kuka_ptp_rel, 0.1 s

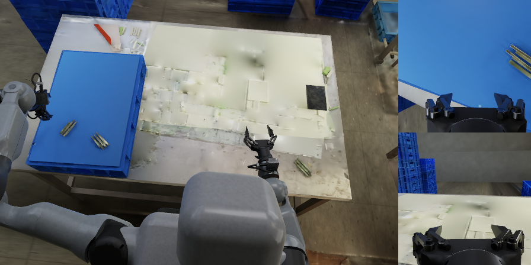R joints -79 65 25 119 24 -20 8, 537 -201 143, 96 16 -24, 17 -99 0, 89. L joints 115 16 -68 -67 -10 0 51, 530 670 182, 41 12 -90, -89 -18 -42, 78. Camera -34 6 1282, 42 3 -91, 9 -100 1

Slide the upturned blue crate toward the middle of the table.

L: PTP_REL {A1 2.18, A2 2.37, A3 0.52, A4 3.48, A5 0.38, A6 -2.37, A7 -0.68}
L: GRIP(76.8)
